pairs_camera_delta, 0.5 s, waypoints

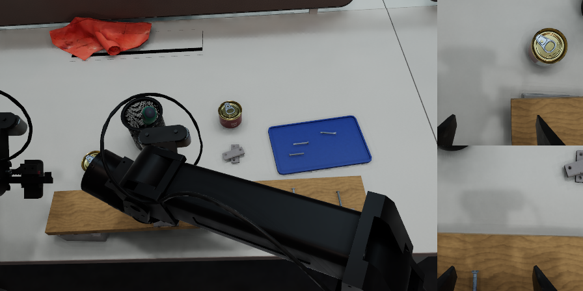R -81 80 653, 4 4 100, 100 -9 -4, 57. L -338 57 640, 6 3 100, 100 -1 -6, 57. Camera 691, -7 -53 -85

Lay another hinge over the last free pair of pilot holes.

R: position x=+109 y=-74 z=+93 rotation rx=-5.5 ry=-7.0 rz=-12.0 grip=+1 | L: position x=+0 y=+0 z=+0 grip=+1
